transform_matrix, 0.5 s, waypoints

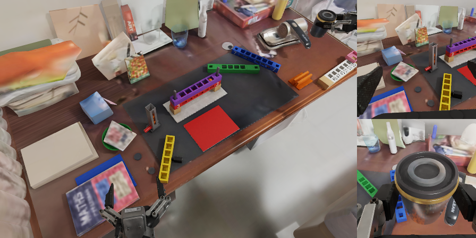R 676 -507 262, 88 22 -43, 24 -97 0, 62. L 425 333 272, 92 -26 -28, -27 -96 -1, 100. Camera 231 308 814, 47 -22 -86, -44 -90 -1
right matrix: 0.412 0.245 0.878 0.676 0.106 -0.970 0.220 -0.507 0.905 0.003 -0.425 0.262; gripper: 0.062
left matrix: 0.271 -0.273 0.923 0.425 -0.083 -0.962 -0.260 0.333 0.959 -0.006 -0.284 0.272; gripper: 0.100

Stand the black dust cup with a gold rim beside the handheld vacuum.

right matrix: 0.413 0.204 0.888 0.699 0.088 -0.979 0.184 -0.642 0.907 0.003 -0.422 0.171; gripper: 0.021
